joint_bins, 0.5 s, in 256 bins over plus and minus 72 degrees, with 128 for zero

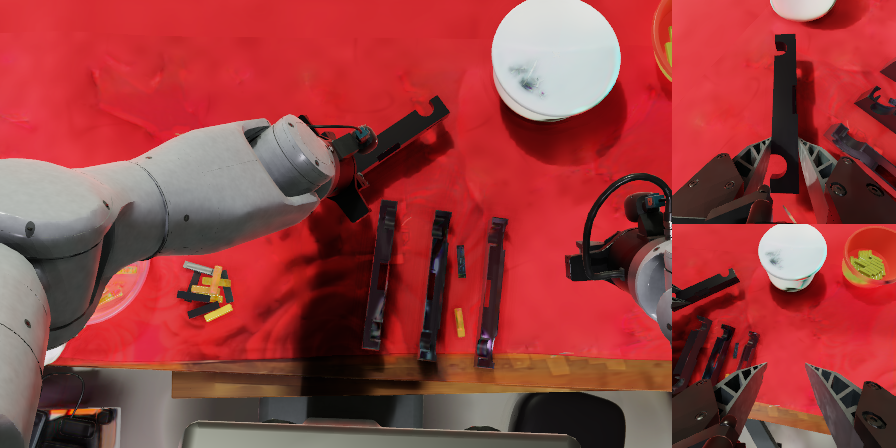R joints -79 -21 20 -105 83 16 -30, 261 -282 162, 34 5 -94, 15 -99 1, 43. L joints 50 -79 16 -45 -61 17 3, 368 10 39, 28 -29 -91, -80 -59 -5, 29. Camera 98 14 1086, 19 1 -98, 4 -100 0

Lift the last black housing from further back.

128 128 128 128 128 128 128 134 127 131 131 122 132 126 130 0
